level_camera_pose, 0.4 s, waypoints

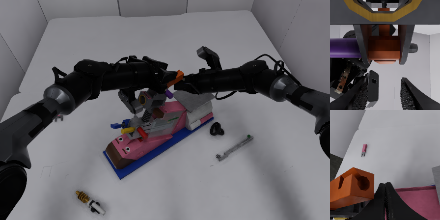R 40 476 486, -80 48 35, 60 67 45, 0. L 7 403 462, 76 37 54, -58 1 81, 35. Camera 688, 0 77 64, 100 0 0
R510619371420548535560567545000 L502601366576537554442501581035

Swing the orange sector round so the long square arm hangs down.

R508626367419548534559567544000 L502601366575536555441500581036
